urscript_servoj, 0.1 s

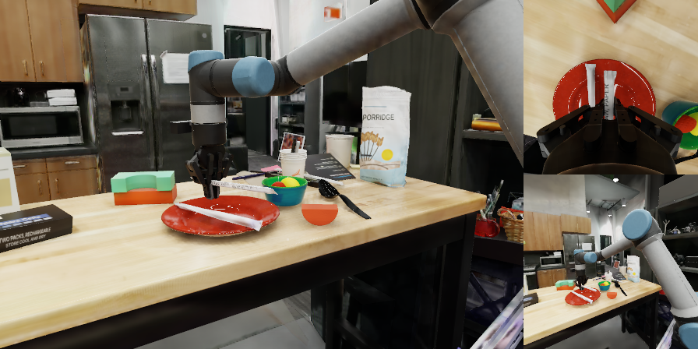R joints -171 -59 81 -112 -90 2, 649 244 65, -1 0 -100, 13 -99 0, 11. Camera -35 723 292, 71 -66 -23, -68 -73 -1
servoj([-2.9764, -1.0280, 1.4164, -1.9509, -1.5712, 0.0331])
rq_move(223)

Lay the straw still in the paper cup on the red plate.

servoj([-2.9768, -1.0255, 1.4159, -1.9538, -1.5712, 0.0317])
